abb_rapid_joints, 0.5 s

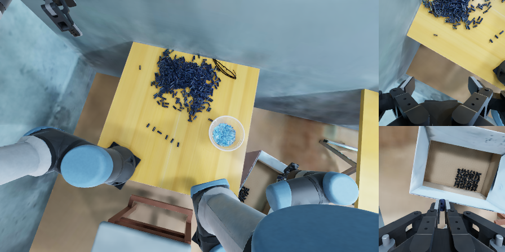R joints -225 -84 150 -157 -91 32, 308 -356 -18, 0 -1 -100, -97 -22 0, 7. L joints -170 -110 108 -87 -89 52, 311 430 340, 0 2 -100, -66 -75 -1, 85. Camera 167 -12 719, 17 12 -98, 54 -84 -1
T_ROB_R: MoveAbsJ [-225.4,-83.7,150.2,-157.2,-90.6,31.8], vmax, fine, tool0;
T_ROB_R: g_MoveTo 7.3;
T_ROB_L: MoveAbsJ [-169.6,-110.5,107.6,-87.2,-88.8,51.6], vmax, fine, tool0;
T_ROB_L: g_MoveTo 85.0;

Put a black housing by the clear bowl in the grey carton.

T_ROB_R: MoveAbsJ [-232.8,-67.9,147.7,-170.0,-89.9,24.3], vmax, fine, tool0;
T_ROB_R: g_MoveTo 0.1;
